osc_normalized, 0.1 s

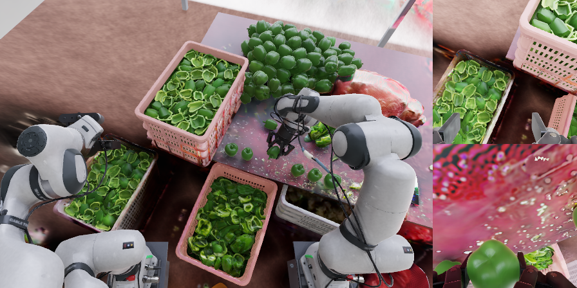R 479 -230 54, -46 37 -81, -75 -65 13, 56. L 346 441 390, 45 -2 -89, 2 -100 3, 89. Camera -82 37 1186, 48 1 -88, 0 -100 -1

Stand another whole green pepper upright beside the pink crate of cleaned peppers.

[-0.022, 0.003, -0.033, 0.041, 0.035, -0.006, 0.65, 0.000, 0.000, 0.000, 0.000, 0.000, 0.000, -0.99]
